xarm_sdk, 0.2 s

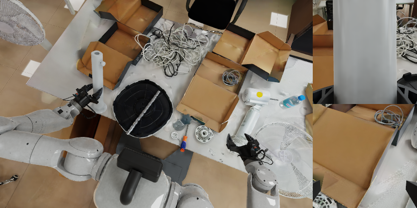R 363 -413 221, 77 32 -56, 38 -92 0, 89. L 342 433 246, 94 -17 -31, -17 -98 0, 52. Camera 100 -35 1120, 29 12 -95, 37 -93 0
right.set_servo_cartesian([362.7, -413.4, 220.7, -179.9, -55.9, 22.3])
right.set_gripper_position(845)
left.set_servo_cartesian([342.0, 433.1, 245.5, 179.7, -72.2, -9.8])
left.set_gripper_position(491)

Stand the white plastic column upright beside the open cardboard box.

left.set_servo_cartesian([341.3, 454.3, 242.1, 180.8, -82.4, -11.4])
left.set_gripper_position(101)
